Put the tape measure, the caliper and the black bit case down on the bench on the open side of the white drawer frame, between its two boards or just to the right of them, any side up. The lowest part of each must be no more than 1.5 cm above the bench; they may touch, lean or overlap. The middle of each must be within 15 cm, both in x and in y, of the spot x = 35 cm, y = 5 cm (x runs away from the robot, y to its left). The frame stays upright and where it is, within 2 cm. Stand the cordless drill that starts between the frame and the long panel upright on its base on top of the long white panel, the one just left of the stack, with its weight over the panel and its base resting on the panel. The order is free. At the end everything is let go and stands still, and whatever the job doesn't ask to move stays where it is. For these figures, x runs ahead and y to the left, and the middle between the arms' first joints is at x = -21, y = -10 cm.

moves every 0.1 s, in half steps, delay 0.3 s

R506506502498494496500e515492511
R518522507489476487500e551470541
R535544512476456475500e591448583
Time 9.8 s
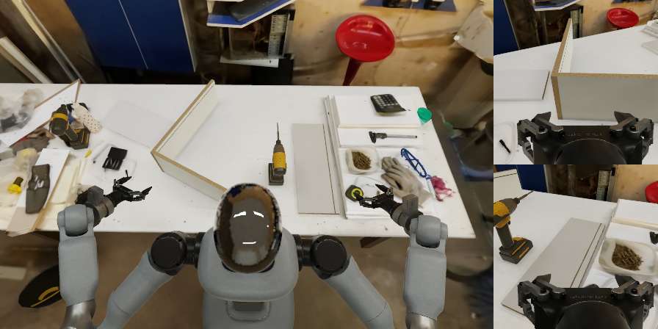C561 R612754369471560574594502535102e608716227 L388751373533558574591501459102e384721232

R547560513466444470500e609440620
R549566511462442470500e600446636
R543560509465452476500e578460630
R528540506475470485500e545476591
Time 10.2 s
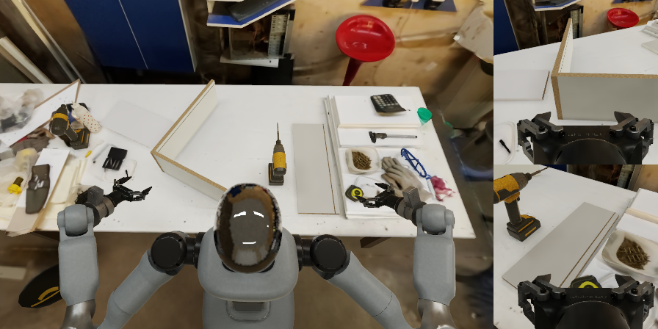C561 R615760369464572559583496556102e618710237 L388751373533558574591501459102e384721232

R514516503490488495500e518490541
R506504502
hold
hold
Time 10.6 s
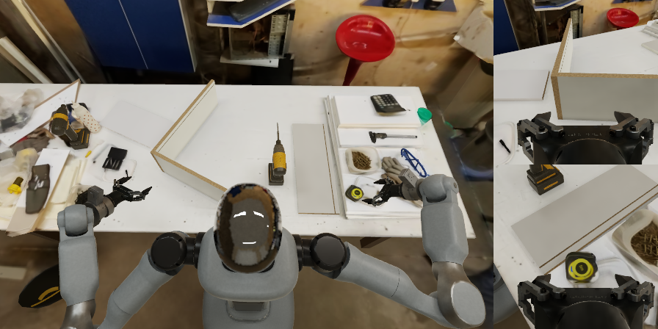C561 R622771369462587532563499577102e632703258 L388751373533558574591501459102e384721232

hold
R492522508500496500500e505496514
R475570525500490500500e514492537
R456610531498488500500e519490555
R457600517496490502500e517492547
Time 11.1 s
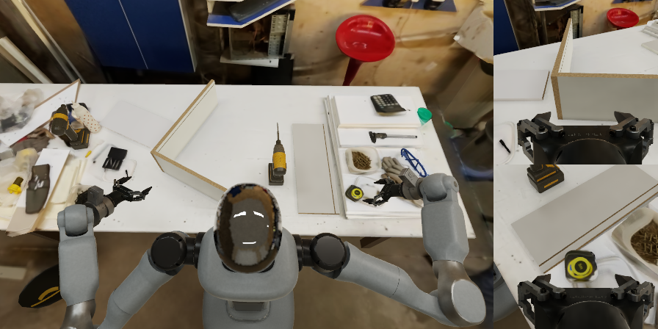C561 R622772370462587531563499578102e633702259 L388751373533558574591501459102e384721232

R476550501496494502500e507498524
R498514498
hold
hold
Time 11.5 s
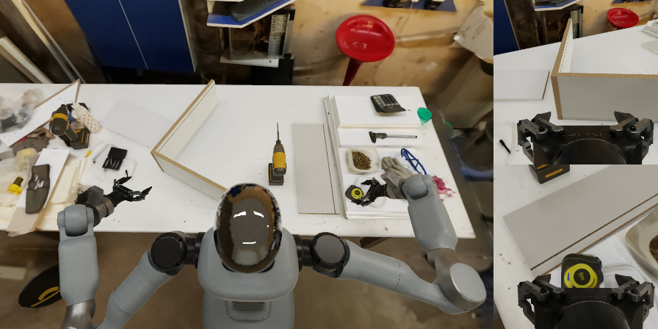C561 R615788374460587529557499582102e635701267 L388751373533558574591501459102e384721232

hold
R498500500500500500460
R498500500500500500460
R500500500500500500460
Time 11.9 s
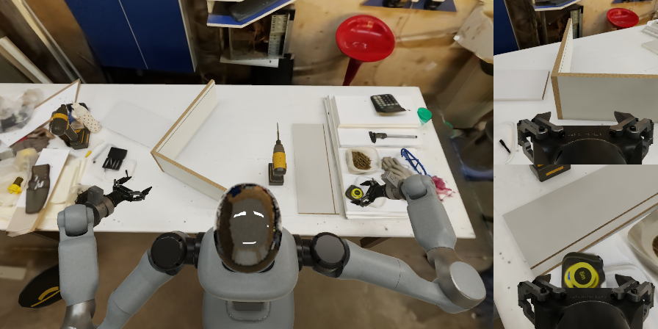C561 R615789374460587528557500582102e635701267 L388751373533558574591501459102e384721232

R500500500500500500460
R500500500500500500460
R500500500500500500460
R500500500500500500460
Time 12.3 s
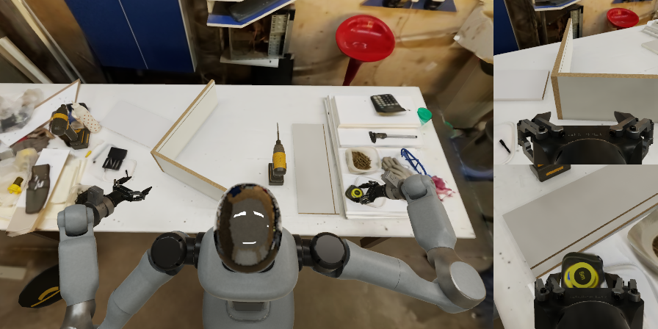C561 R615789374460587528557500582071e635701267 L388751373533558574591501459102e384721232

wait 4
R489492513500498500490e503502510
R459470545504490502490e510504535
R413438585508476506490e516506573
R365404616512464507490e520504609
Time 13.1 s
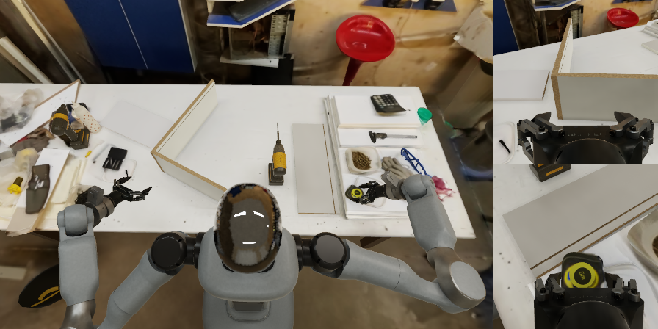C561 R615789375460587528557500582071e636701269 L388751373533558574591501459102e384721232

R327376626516458507490e514500637
R296356614518452507490e503494652
R275344585516448505490e490484663
R267340554516446503490e474472666
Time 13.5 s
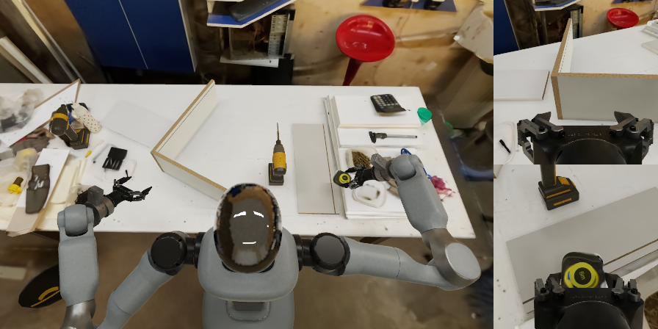C561 R596775391452584525542497591071e638702284 L388751373533558574591501459102e384721232

R273346519514446503490e459464657
R295362488512450501490e450460637
R330386470510458501490e448462611
R372416466508468500490e457468581
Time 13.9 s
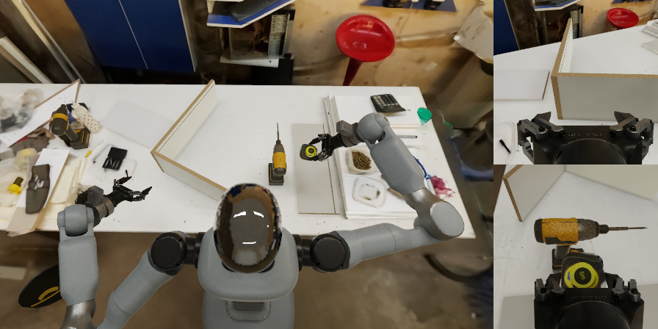C561 R552746405442581514508489599071e636698315 L388751373533558574591501459102e384721232

R424450474504480500490e471480550
R467476488502492500490e487492521
R494492498
hold
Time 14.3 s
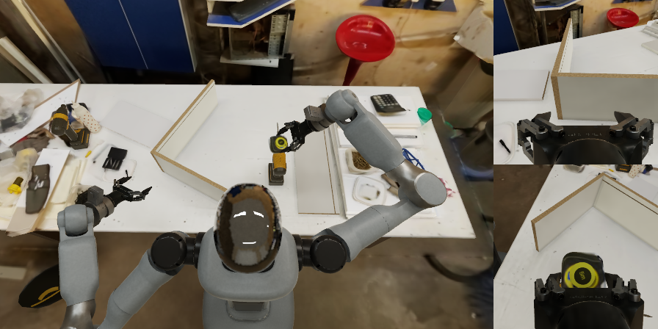C561 R522726399440580503482483597071e627692335 L388751373533558574591501459102e384721232

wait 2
R492508506498498500490e495500510
R469538520494494500490e478502535
R438582538490490499490e452504569
R411628547486486495490e426508597
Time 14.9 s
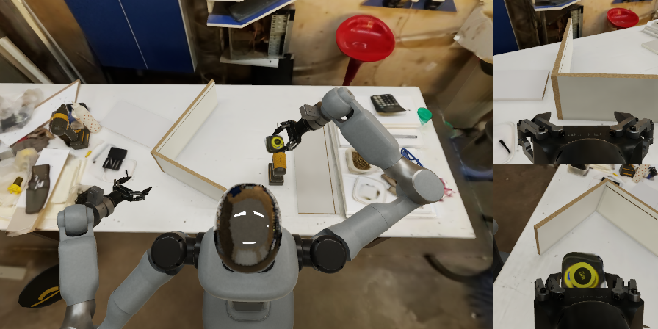C561 R519725399440580502480483596071e625691339 L388751373533558574591501459102e384721232

R388662545483484491490e398514612
R378690535483484489490e377524616
R375704519487482487490e362532606
R382704505491480485490e355538591
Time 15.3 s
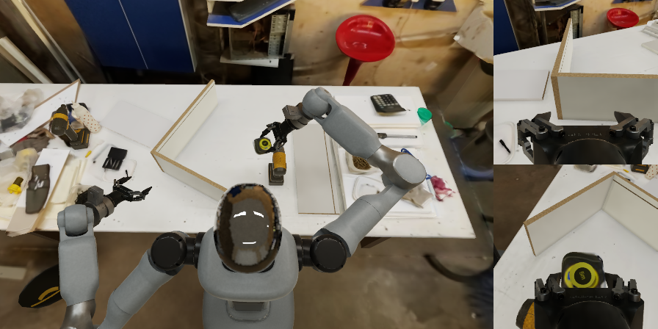C561 R506742406442581492472489595071e614692352 L388751373533558574591501459102e384721232

R393686492497480486490e358540571
R409656487501484490490e375538550
R433618486502488492490e402530532
R459572490502492494490e437520518
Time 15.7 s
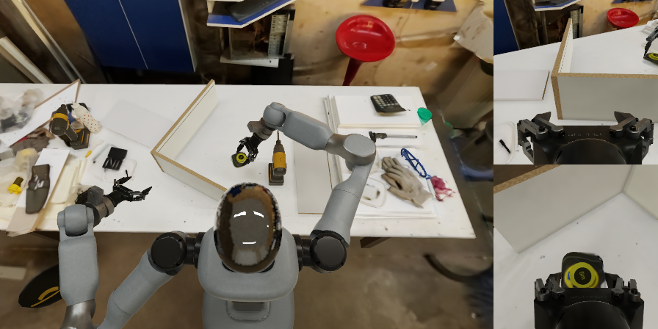C561 R481781409451585479459498591071e588698371 L388751373533558574591501459102e384721232

R486530499e474508506
R498506504
R502500504
hold
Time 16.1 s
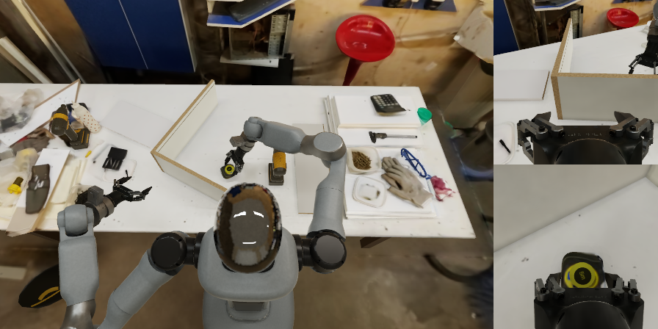C561 R469801406457587476451500587071e571703378 L388751373533558574591501459102e384721232

hold
R500504502
R500508502
R500510500
R500512498
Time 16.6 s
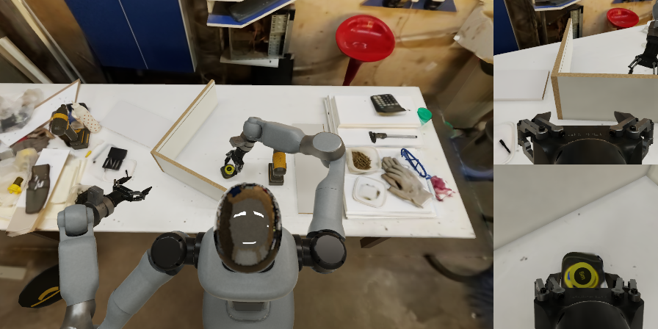C561 R469802406457587477451500587071e570703378 L388751373533558574591501459102e384721232

R500512498
R500512500
R498510498e490492503
R498510498e490490503
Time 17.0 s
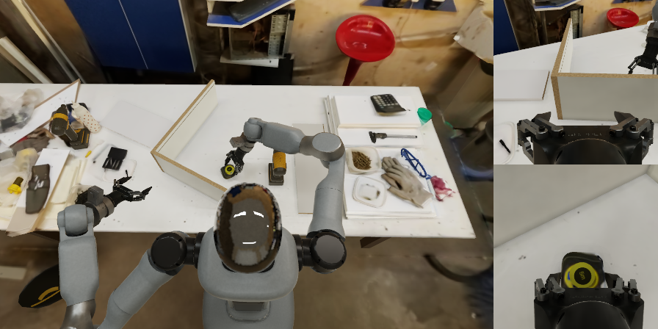C561 R469803407457587477452500588071e570704378 L388751373533558574591501459102e384721232

R502508500
R500504502
hold
hold
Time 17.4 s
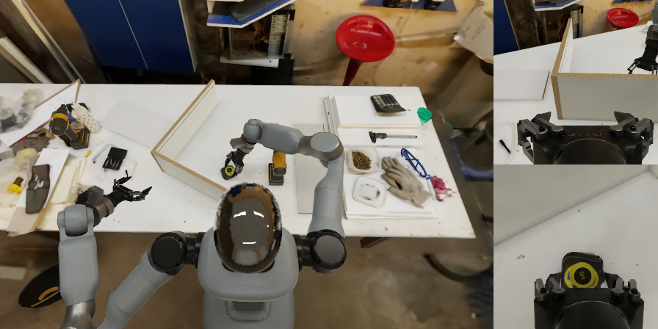C561 R469805406457587477452500587071e569703378 L388751373533558574591501459102e384721232

hold
R500502498498500500532
R500502498498500500532
R500500500500500500529
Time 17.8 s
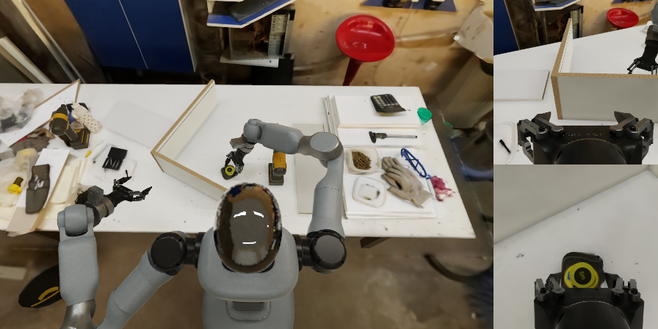C561 R469805407457587477452500588071e569703378 L388751373533558574591501459102e384721232

R500500498500500500512
hold
hold
hold
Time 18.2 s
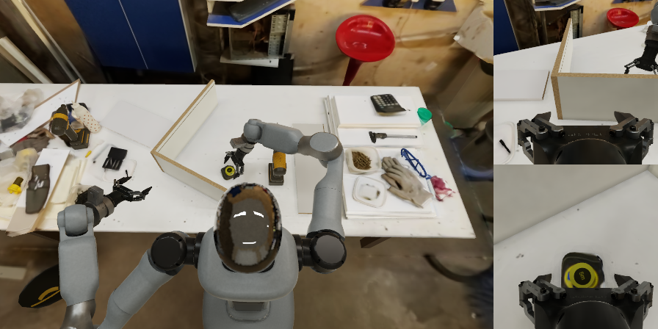C561 R469806407457587476452500588101e569703378 L388751373533558574591501459102e384721232

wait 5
R511476513508492500500e506482500
R543410544524470495500e518436495
R585328577543448487500e533380484
R620266605561436474500e544344467
R642248604566436462500e545340449
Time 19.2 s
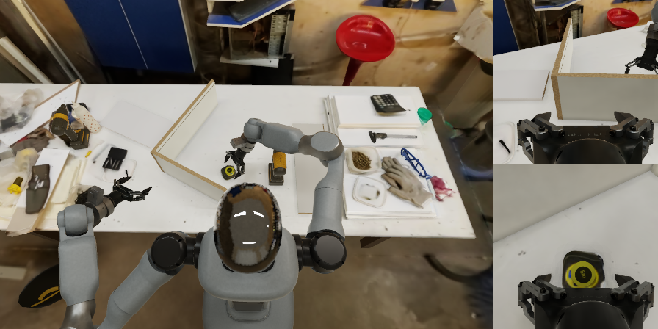C561 R472802408460589477446497584102e570699377 L388751373533558574591501459102e384721232

R629268585558448459500e537364446
R589340551538470470500e524412459
R535430518517488487500e511464479
R508488502
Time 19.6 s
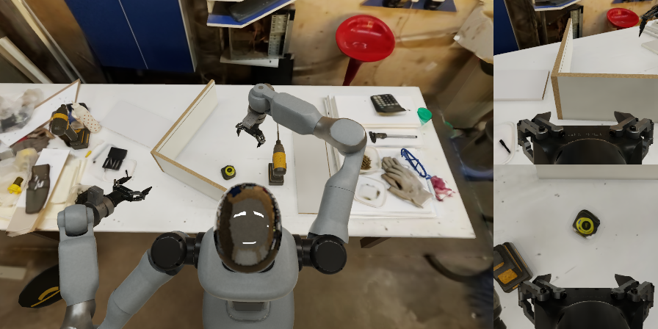C561 R498760427486599503414486550102e577675372 L388751373533558574591501459102e384721232

hold
hold
hold
R540502532502510500500e516508497
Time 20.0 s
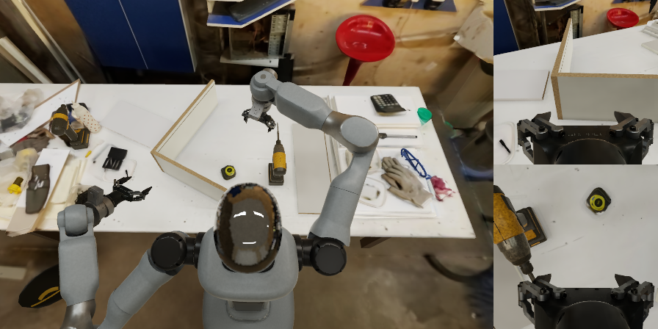C561 R506746431494599514409489540102e580665367 L388751373533558574591501459102e384721232

R653508607510536499500e553526489
R815522674518568495500e601548474
R746520620512552497500e577536477
R815536583510558491500e584544467
R699522546508534492500e549528479
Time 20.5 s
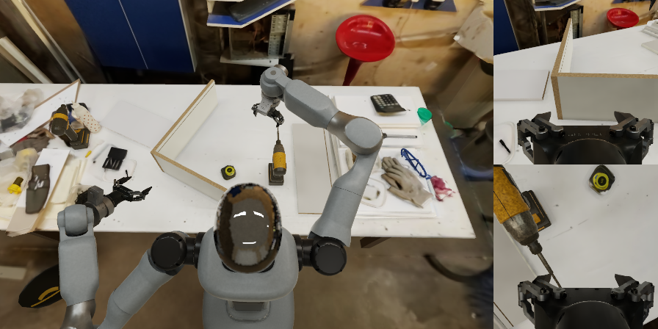C561 R526747445498598520416488553102e585668366 L388751373533558574591501459102e384721232

R844544522505560486500e582544459
R703526506503534490500e543526475
R781540469501548488500e560534462
R714528467501534486500e542524471
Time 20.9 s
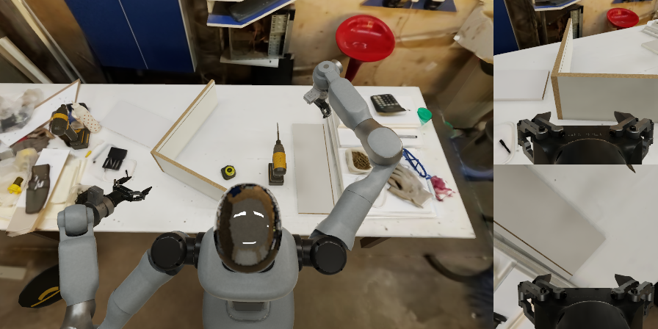C561 R580753461513596525438488578102e601676360 L388751373533558574591501459102e384721232

R652522467500524492500e531518478
R532506492
R490498505
R494498504
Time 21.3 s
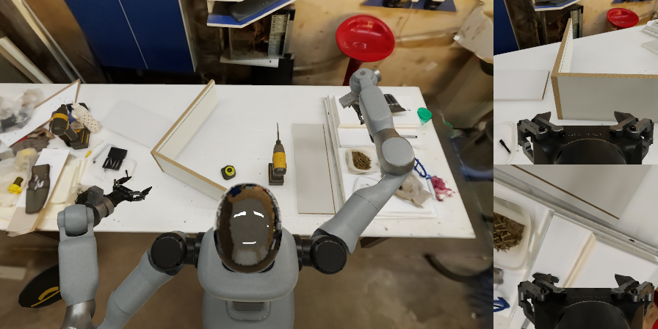C561 R626759457528594521460491591102e610681354 L388751373533558574591501459102e384721232

R496498504
R496498502
hold
R556536499500510492500e496520508
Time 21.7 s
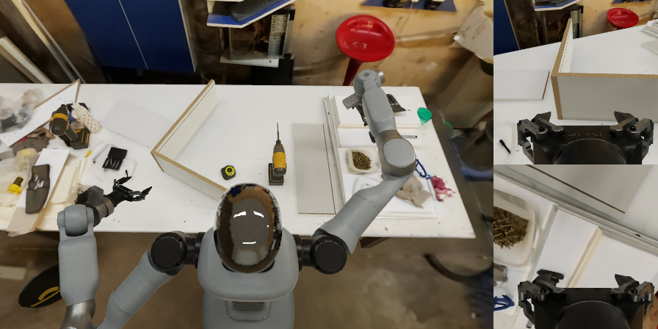C561 R628760457528594521460491591102e611682354 L388751373533558574591501459102e384721232

R685608481500528472500e497564518
R793656441497540452500e497600522
R703606440494528468500e499570512
R629554450497516478500e498546506
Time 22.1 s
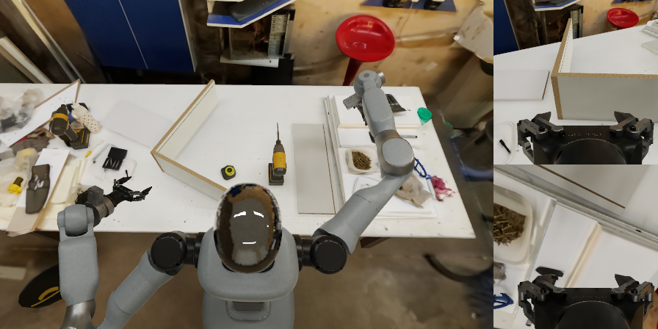C561 R636764458533592521463492593102e611684355 L388751373533558574591501459102e384721232

R557514487501506488500e498520504
R531516482498504494500
R506500498
hold
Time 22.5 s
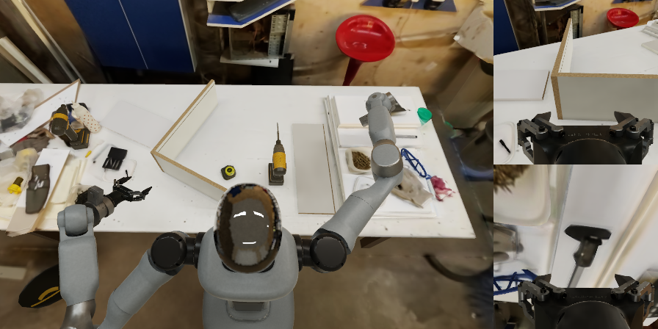C561 R672782450554583513478499598102e610696357 L388751373533558574591501459102e384721232

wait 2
R504506500500500500491
R506510500500500500490
R506514500498500500492
R502514504
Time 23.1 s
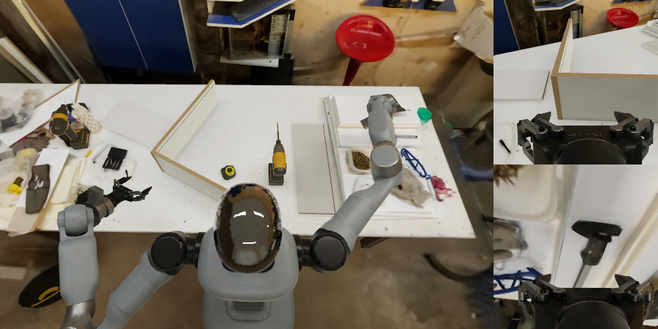C561 R674783448555582512479500598101e610698357 L388751373533558574591501459102e384721232

R502512504
R502510502
R502510502
R500510502
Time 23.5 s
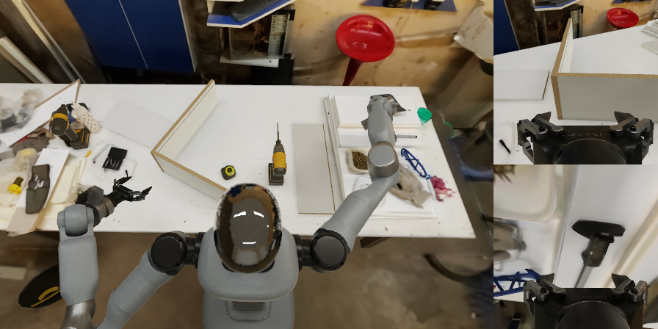C561 R676786448556582512479500598093e609700358 L388751373533558574591501459102e384721232

R500510502
R502510502
R500510502
R500510502
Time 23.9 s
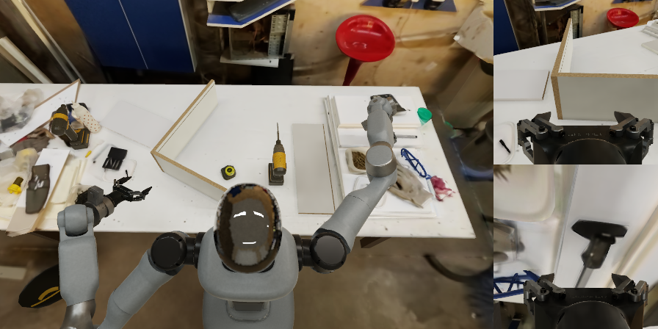C561 R676787449556582512479500598093e608701359 L388751373533558574591501459102e384721232

R500510502
R500510502
R502510502
R500508502
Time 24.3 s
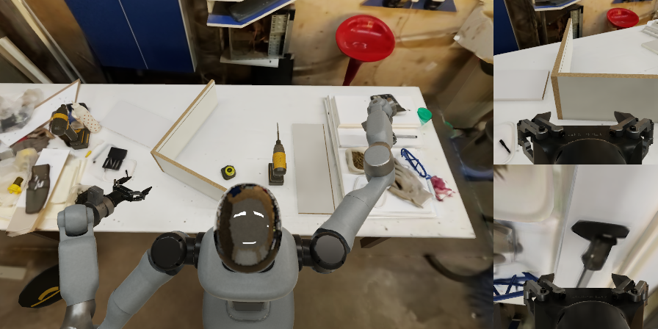C561 R677789449556582512479500598093e607703360 L388751373533558574591501459102e384721232

R498504502e492494506
Re494492506
hold
hold
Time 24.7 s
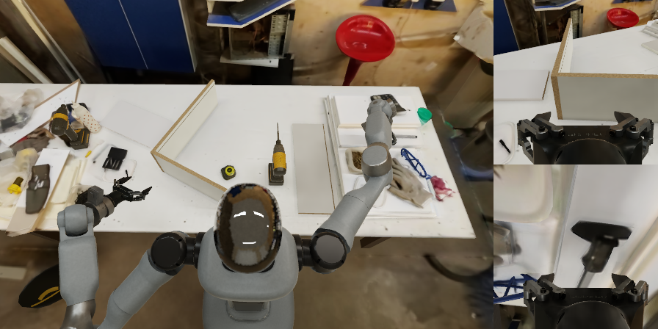C561 R678790449555583512479500598093e606704361 L388751373533558574591501459102e384721232

R498500500500500500460
R498502500500500500460
R500504498500500500460
R496506496498500500460
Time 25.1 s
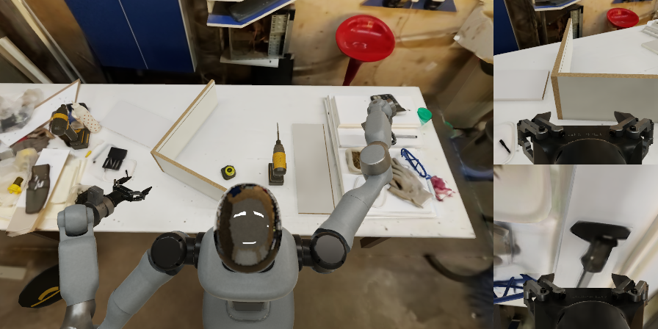C561 R678790449556582512479500598088e605703361 L388751373533558574591501459102e384721232

R498506494498500502460
R498508494498500502460
R498508496500500500460
R498508496
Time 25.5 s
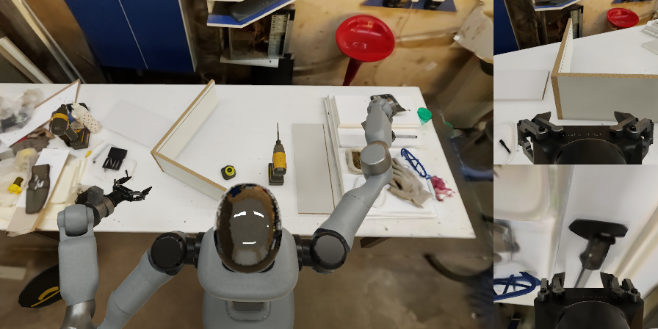C561 R678789450556582512479500598058e606703361 L388751373533558574591501459102e384721232

R498508496
R498508496
R498508496
R498508496
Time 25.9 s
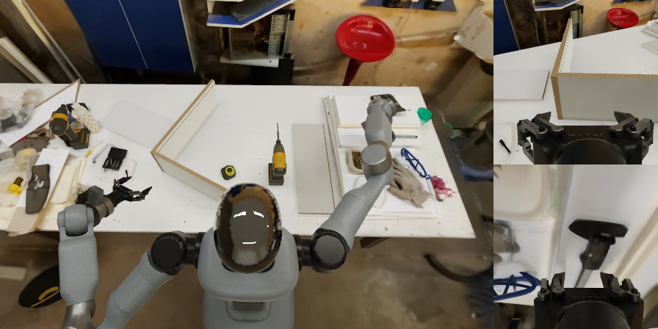C561 R678789450556582513479499598058e606702361 L388751373533558574591501459102e384721232

R498508496
R498508496
R498508496
R498508496
R498508496
R498508496
R498508496
R498508496
R478482503496498502490e500490500
R433418522492492498490e508460494
R401340548496484494490e511432487
R407338556506484496490e511436485
R452414531506492498490e507466490
R490480505
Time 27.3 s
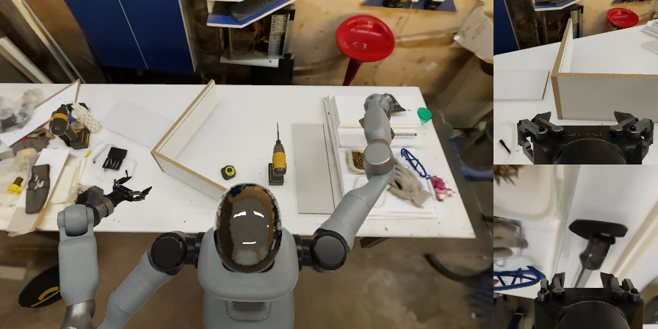C561 R671779450558581509476506597058e607699360 L388751373533558574591501459102e384721232

R504500498
R504498500
hold
hold
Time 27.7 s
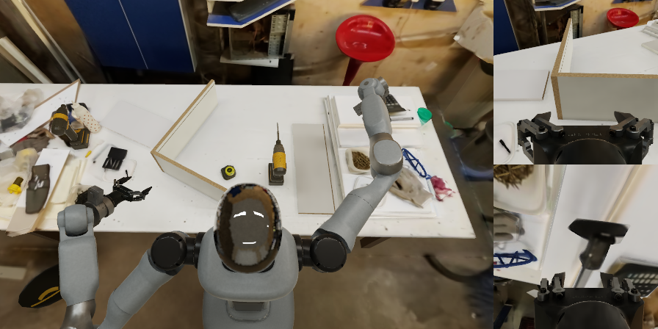C561 R662764456558580514471504596058e608692359 L388751373533558574591501459102e384721232

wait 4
R444500539500486500490e487498511
R291508623502448500490e450496539
R306510608502452500490e456496533
R165520632500426502490e423496551
R288510577500452500490e450500531
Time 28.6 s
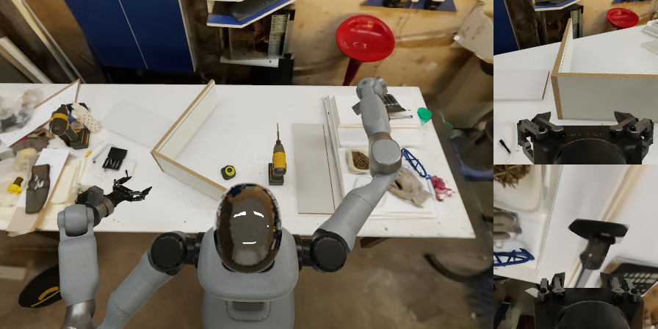C561 R656763461558579519465503594058e605692360 L388751373533558574591501459102e384721232

R091520588500414504490e405498552
R242514541502444500490e444500527
R086522515500414504490e404500542
R243514495500446502490e439502524
